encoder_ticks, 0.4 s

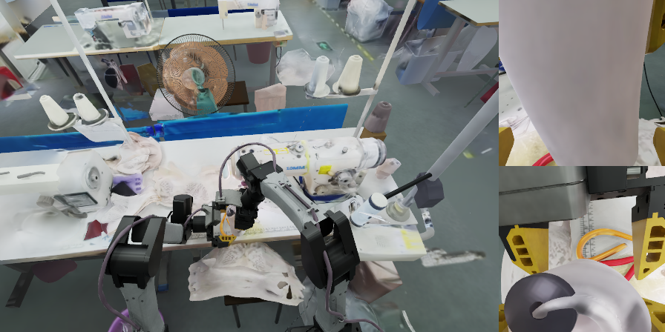R joints 24 110 95 -63 -24 -61, 346 -3 144, -1 45 -89, 100 -5 -3, 59. L joints -8 119 51 26 79 47, 351 18 84, 1 -99 -13, -99 1 -11, 94. Camera -52 -22 871, 64 -4 -77, -8 -100 -2
2317,3303,3125,1327,1775,1359,59,1955,3403,2632,2347,2949,2581,94

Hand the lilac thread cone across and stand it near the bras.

2316,3310,3130,1322,1764,1355,35,1933,3394,2608,2427,2940,2442,94
